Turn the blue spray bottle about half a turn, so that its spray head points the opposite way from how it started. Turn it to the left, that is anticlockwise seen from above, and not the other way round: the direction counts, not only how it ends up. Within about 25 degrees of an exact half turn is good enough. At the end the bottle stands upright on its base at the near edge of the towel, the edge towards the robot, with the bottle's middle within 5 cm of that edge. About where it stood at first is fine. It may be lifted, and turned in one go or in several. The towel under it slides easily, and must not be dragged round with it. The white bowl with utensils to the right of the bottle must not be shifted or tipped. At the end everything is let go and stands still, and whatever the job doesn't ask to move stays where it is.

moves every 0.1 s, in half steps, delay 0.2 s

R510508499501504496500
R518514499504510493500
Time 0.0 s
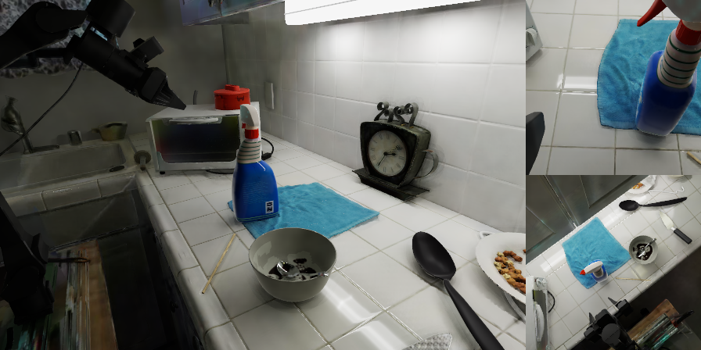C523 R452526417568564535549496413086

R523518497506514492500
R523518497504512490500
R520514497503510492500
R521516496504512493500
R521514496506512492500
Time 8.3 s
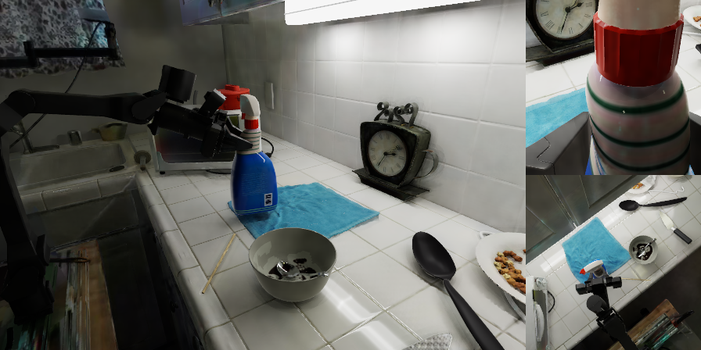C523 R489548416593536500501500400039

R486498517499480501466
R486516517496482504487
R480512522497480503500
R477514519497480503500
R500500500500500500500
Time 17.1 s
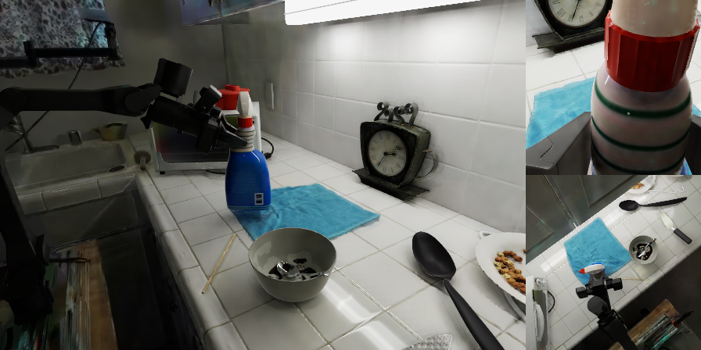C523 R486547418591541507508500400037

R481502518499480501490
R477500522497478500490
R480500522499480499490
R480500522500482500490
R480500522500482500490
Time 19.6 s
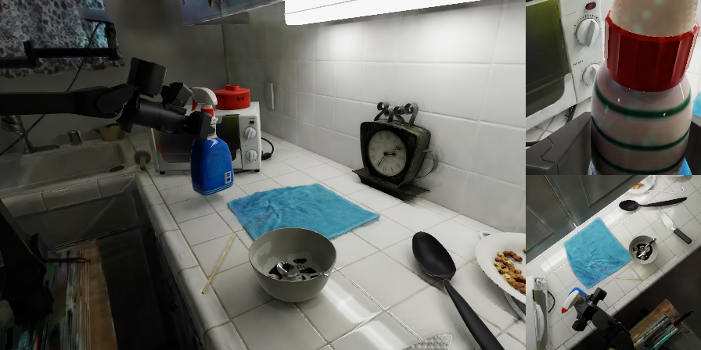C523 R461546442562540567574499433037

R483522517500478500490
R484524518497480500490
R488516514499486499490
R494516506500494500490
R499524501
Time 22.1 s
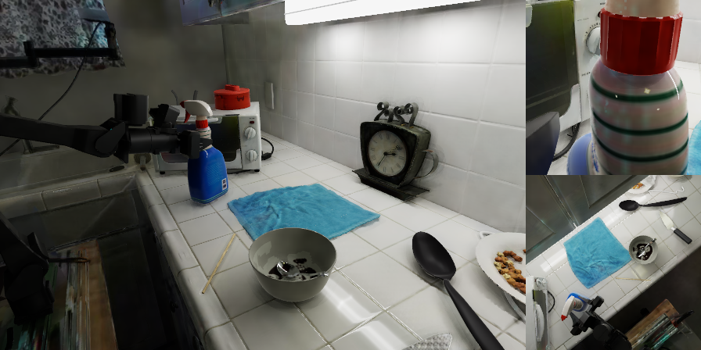C523 R457554447574519565566496425071

R501496496517528486500
R504500496516530487500
R501500496516530487500
R500498497509518492460
R500498497503506497460
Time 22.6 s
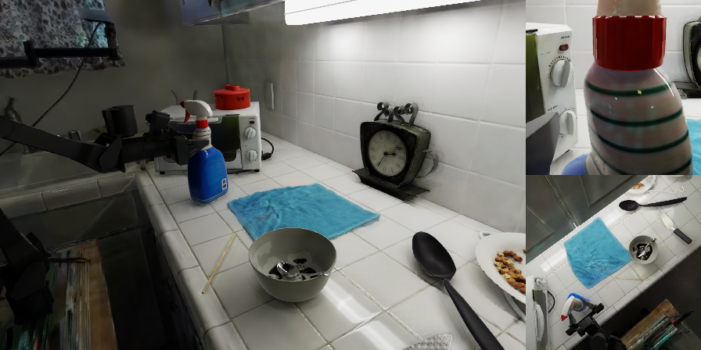C523 R457553446589500545545500411071

R501500499500500500460
R501500499500500500460
R500502500500500500460
R500502500500500500460
R500490500
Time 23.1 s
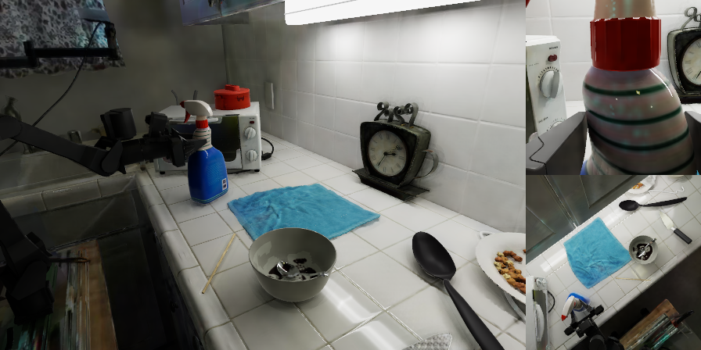C523 R457553446591497541541501409043

R501478499
R500478500499484499490
R499480501500468497490
R497484506501460496490
R493484507503458494490
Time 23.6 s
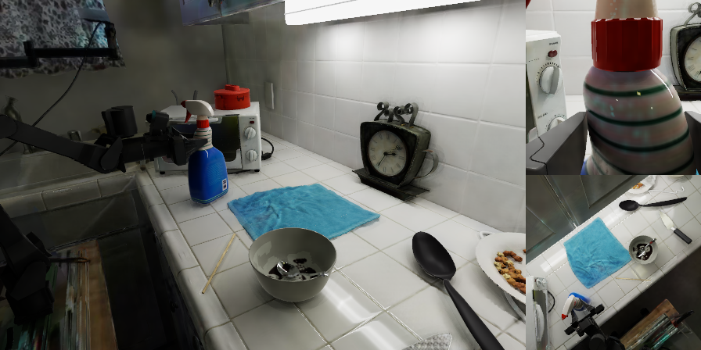C523 R458553446589500546546500411043

R494486506500458494490
R494486506500458494490
R494488506501466496490
R496490504501472496490
R496492504501476496490
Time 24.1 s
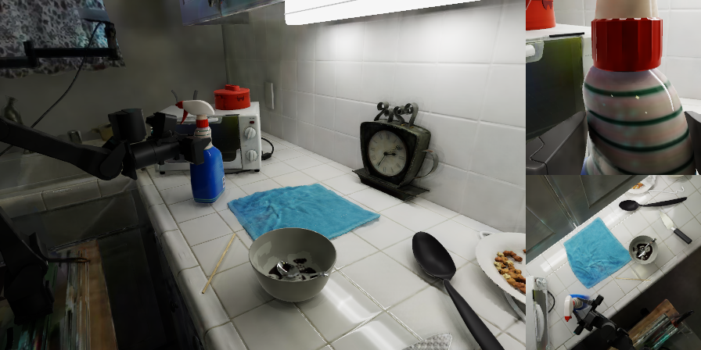C523 R457553447568500573573500432043

R497490503501482496490
R499494501501492496490
R497498500
R499502501
R499500501
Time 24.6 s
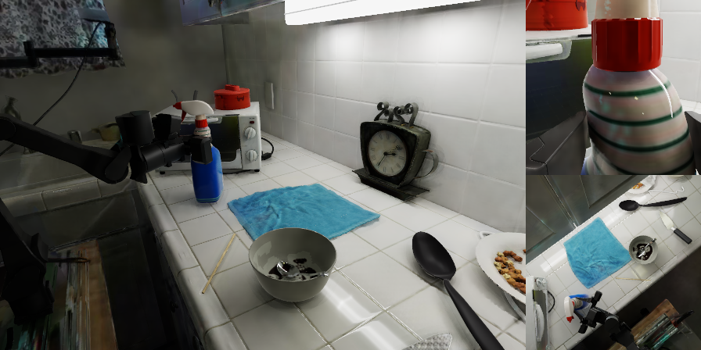C523 R457553447556498583583500444043

R500502500
hold
R499500501501498499530
R499500501500498500530
R500498500500500500528
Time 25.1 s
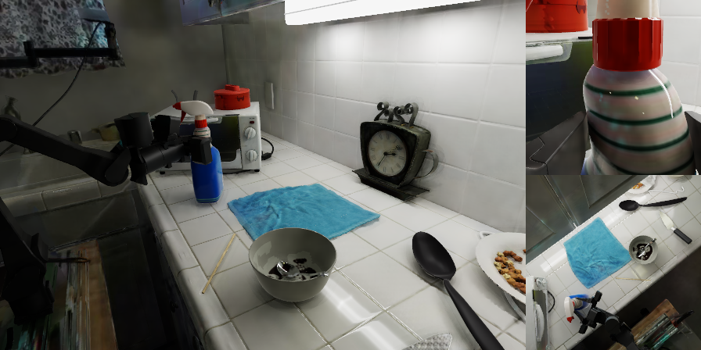C523 R457553447557497582582499443043

R499498501500500500507
hold
hold
hold
hold
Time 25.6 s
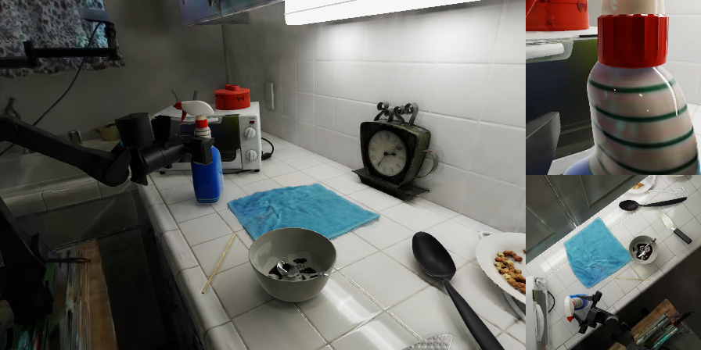C523 R457553447556497583583499444071

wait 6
R506500497501516501500
R509500497501532501500
R511500497504540501500
R511502497504542501500
R507500496503542503500
R504500496503542503500
R503500494503540503500
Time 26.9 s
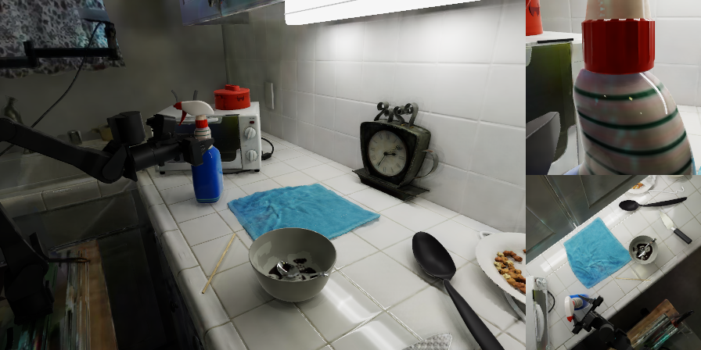C523 R459553447577496564564500423071

R501504496500540503500
R501502496501524501460
R501500499500510500460
R500500503500500500460
R501500501500500500460
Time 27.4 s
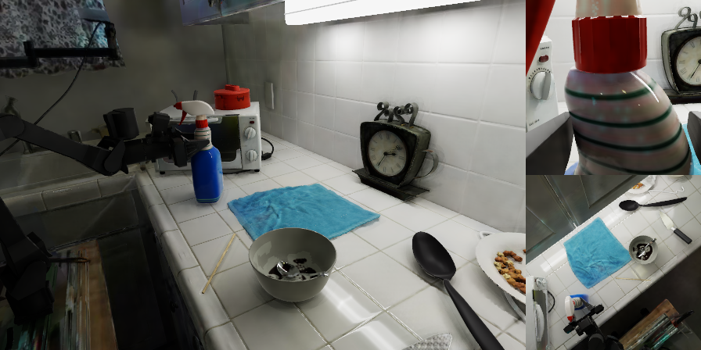C523 R459553446592497539539501408053

R500502500500500500460
R501502499500500500460
R500492500
R500478500
R500480500499484499490
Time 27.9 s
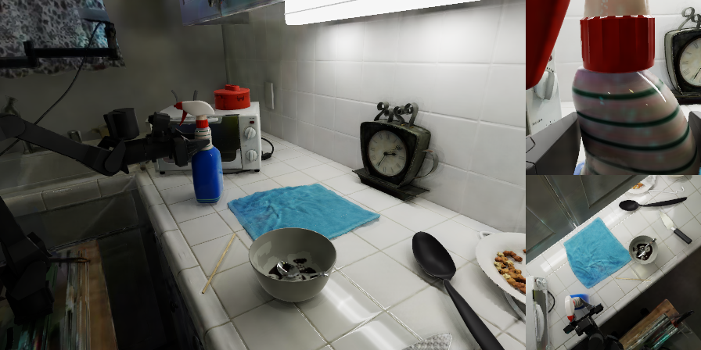C523 R459553447592497540540501408049

R497482503500468497490
R496484504500458497490
R491484508500458494490
R493490507500458494490
R494490506499458496490
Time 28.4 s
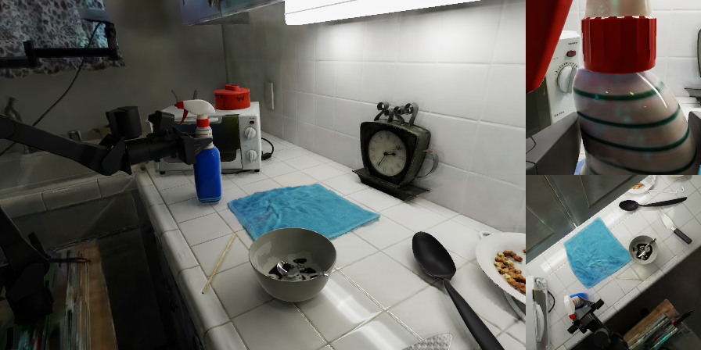C523 R459553447582500557557500418048

R494492506500458494490
R494498506500458494490
R496506504500474497490
R499506501500492497490
R499504501
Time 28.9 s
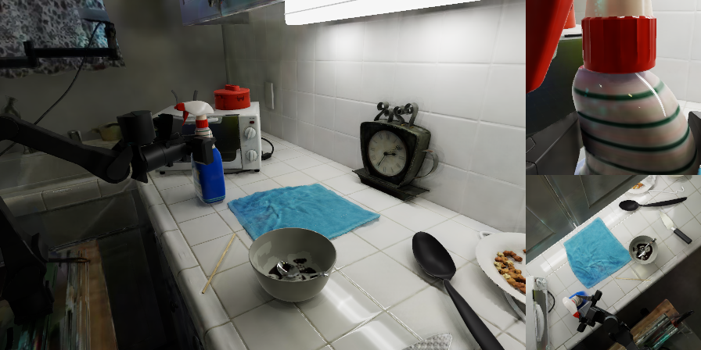C523 R459553447558499581581500442048

R500502500501500499524
R499500501501500499524
R499500501500500500523
hold
hold
